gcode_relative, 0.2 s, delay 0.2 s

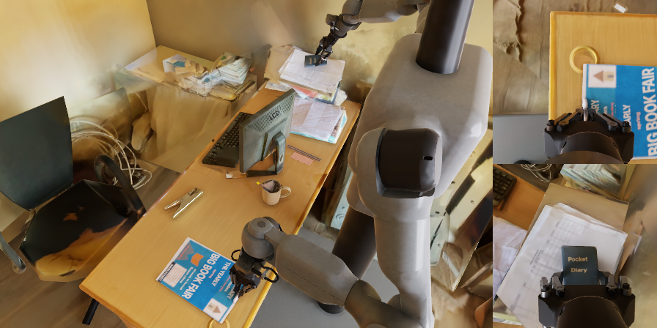R 452 -779 212, 43 -10 -90, 42 -86 30, 66. L 257 327 11, 11 25 -96, 99 -3 11, 9. Camera 34 668 1024, 34 -60 -72, -87 -49 0

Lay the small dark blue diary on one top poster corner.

T1 G91 G1 X-1.8 Y1.4 Z4.2 A0.0 B0.0 C0.0 S59.8
T2 G91 G1 X0.9 Y0.5 Z2.1 A0.0 B0.0 C0.0 S1.9
